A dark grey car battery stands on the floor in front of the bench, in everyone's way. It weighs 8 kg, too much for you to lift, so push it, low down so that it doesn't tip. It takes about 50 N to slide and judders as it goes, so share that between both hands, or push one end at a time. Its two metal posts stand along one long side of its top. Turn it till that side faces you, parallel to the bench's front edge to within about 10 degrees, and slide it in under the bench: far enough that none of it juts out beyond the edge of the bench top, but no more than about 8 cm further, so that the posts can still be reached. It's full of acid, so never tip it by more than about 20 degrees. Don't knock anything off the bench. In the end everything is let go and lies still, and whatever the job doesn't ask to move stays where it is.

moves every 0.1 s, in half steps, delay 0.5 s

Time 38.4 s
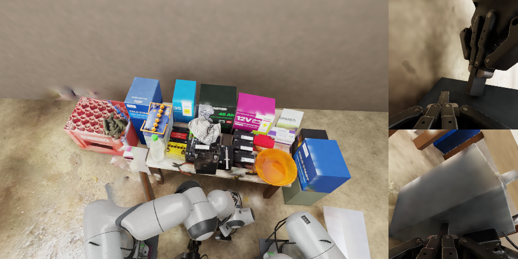C556 R494849306506520598549414515000e520719234 L498858307419558489442419497000e494714302

hold
hold
hold
hold
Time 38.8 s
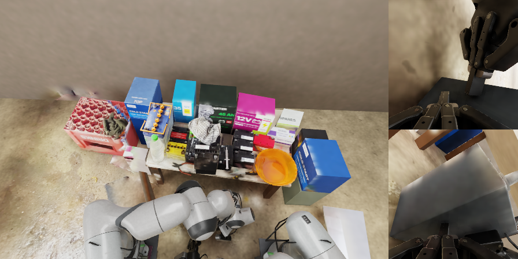C556 R493849306505521598549414516000e520718236 L498858307419558489442419497000e494714302

R501512496501490504500 L507504495496492495500
R500524494501480510500 L511510488492482490500
R502534495499478511500 L509510489492480490500
R503540497499480511500 L506510494495482491500
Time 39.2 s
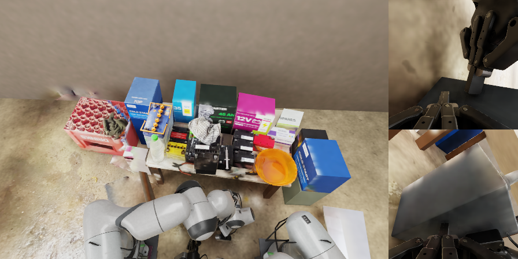C556 R493850305505522597550415516000e520718236 L498858308419558489442419497000e494714302

R496536506497486510500 L501508502500492494500
R484532516497490510500 L498506505504500494500
R475514526501492508500 L491504511505504496500
R469498532504494505500e498512518 L484502520507508495500
R467490533508494504500e496510518 L476502529508510497500
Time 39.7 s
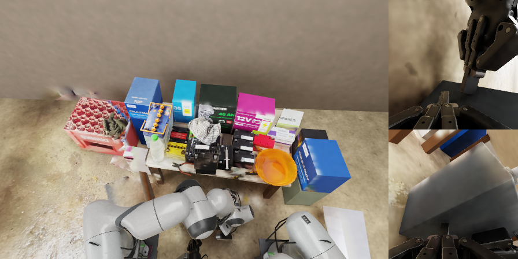C556 R493853304498524597552417521000e520719235 L498858307421559483441419495000e494714303

R465488533510494503500 L469500538510512499500
R459482542510494503500 L462496549510514499500
R453474548512494504500 L457494559511516501500
R445468555514494504500 L452490569513518502500
